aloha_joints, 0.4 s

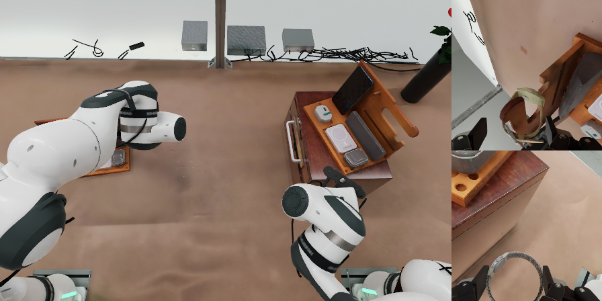R joints -15 -44 77 -158 9 118 85, 249 -388 164, 17 -66 -74, -74 -58 35, 69. L joints -62 30 30 -116 55 114 -8, 572 395 172, 41 79 -46, -69 -6 -72, 74. Camera 14 7 1021, 45 -3 -89, -1 -100 2
[-1.087, 0.516, 0.531, -2.020, 0.968, 1.984, -0.144, 0.84, -0.260, -0.775, 1.338, -2.755, 0.153, 2.064, 1.492, 0.78]

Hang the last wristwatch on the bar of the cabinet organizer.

[-1.132, 0.500, 0.492, -1.970, 0.902, 1.863, -0.118, 0.83, -0.207, -0.754, 1.070, -2.731, 0.036, 1.866, 1.149, 0.33]
